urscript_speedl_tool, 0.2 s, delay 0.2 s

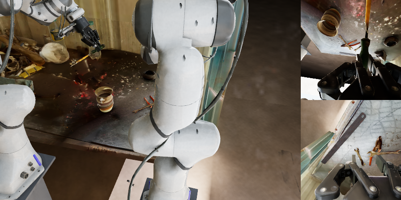R 108 706 1008, 4 98 19, -93 11 -34, 52. L -258 634 1213, 57 78 -26, 25 13 96, 20. Camera 897, 0 62 78, 100 0 0

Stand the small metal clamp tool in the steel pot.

speedl(in_tool([-0.174, 0.005, 0.181, -0.20, 0.15, -0.54]), a=5) # right
rq_move(142) # right
speedl(in_tool([-0.004, 0.004, -0.002, 0.00, -0.01, 0.01]), a=5) # left
rq_move(255) # left
